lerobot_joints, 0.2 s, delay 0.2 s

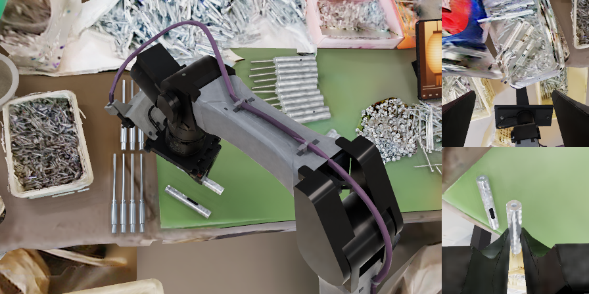R joints 35 118 91 -64 0 -19, 294 -118 59, -1 -2 -100, 82 -58 0, 12. L joints 11 86 111 -88 6 9, 272 355 315, 46 -1 -89, 1 -100 1, 87. Camera -1 1 870, 38 -18 -91, -7 -98 17
{"right_j1.pos": 35.3, "right_j2.pos": 118.1, "right_j3.pos": 90.7, "right_j4.pos": -63.9, "right_j5.pos": 0.4, "right_j6.pos": -19.4, "right_grip.pos": 14, "left_j1.pos": 11.5, "left_j2.pos": 85.8, "left_j3.pos": 110.8, "left_j4.pos": -88.5, "left_j5.pos": 5.7, "left_j6.pos": 9.4, "left_grip.pos": 100}

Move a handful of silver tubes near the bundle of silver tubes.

{"right_j1.pos": 36.1, "right_j2.pos": 119.8, "right_j3.pos": 85.5, "right_j4.pos": -56.9, "right_j5.pos": 0.4, "right_j6.pos": -19.6, "right_grip.pos": 0, "left_j1.pos": 11.5, "left_j2.pos": 85.8, "left_j3.pos": 110.8, "left_j4.pos": -88.5, "left_j5.pos": 5.7, "left_j6.pos": 9.4, "left_grip.pos": 100}
